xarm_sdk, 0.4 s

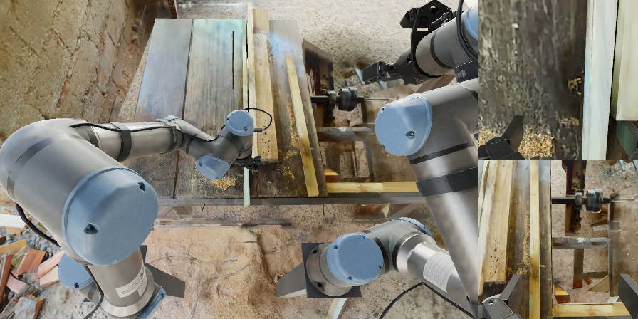R 369 -400 424, 49 -2 -87, -2 -100 1, 87. L 327 -56 13, 0 -1 -100, -1 -100 1, 88. Camera -105 -40 919, 47 -1 -88, -2 -100 1
right.set_servo_cartesian([369.4, -400.4, 423.9, 179.4, -29.3, -0.6])
right.set_gripper_position(849)
left.set_servo_cartesian([327.1, -56.4, 12.9, 179.5, -0.1, -0.6])
left.set_gripper_position(850)

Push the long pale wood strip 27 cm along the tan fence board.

left.set_servo_cartesian([355.1, -56.9, 13.4, 179.6, -0.1, -0.6])
